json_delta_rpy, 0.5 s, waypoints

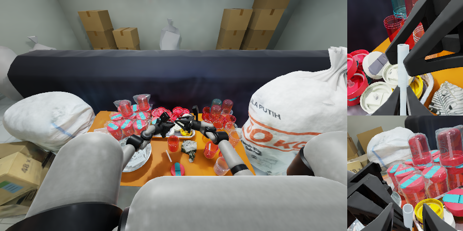R 530 43 224, 33 94 1, 90 -31 -32, 29. L 524 68 195, 54 -79 -30, -84 -52 -16, 5. Base. Camera 63 60 721, 72 1 -70, 0 -100 -1

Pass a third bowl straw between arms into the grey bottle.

{"right": {"position": {"x": 0.5, "y": 0.9, "z": -1.3}, "rotation": {"roll": -0.4, "pitch": 0.0, "yaw": -0.2}, "grip": 0.00}, "left": {"position": {"x": 0.4, "y": 0.9, "z": -0.4}, "rotation": {"roll": 0.0, "pitch": -0.2, "yaw": 0.6}, "grip": 0.20}, "base": {"forward": 0.0, "left": 0.0, "turn_left": 0.1}}
